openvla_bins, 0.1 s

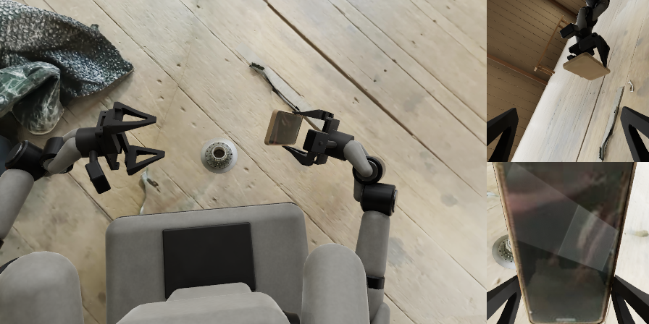R 111 -73 764, -82 -33 46, 26 -94 -20, 76. L -169 -45 638, 99 -7 7, -1 66 75, 89. Camera 971, 6 -19 -98

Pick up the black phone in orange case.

114 127 121 141 120 118 101 128 128 128 128 128 128 255
